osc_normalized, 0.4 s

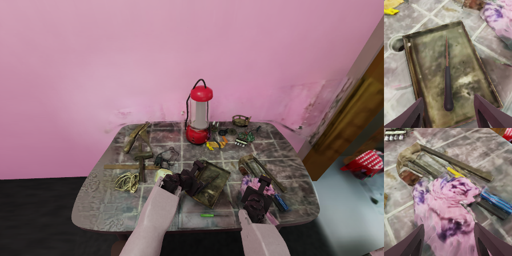R 552 -228 129, 68 -41 -60, -52 -86 0, 55. L 614 29 116, 48 -54 -69, -75 -67 0, 54. Base. Camera 158 61 896, 72 0 -69, 0 -100 1

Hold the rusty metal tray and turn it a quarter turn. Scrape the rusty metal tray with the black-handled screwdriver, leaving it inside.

done
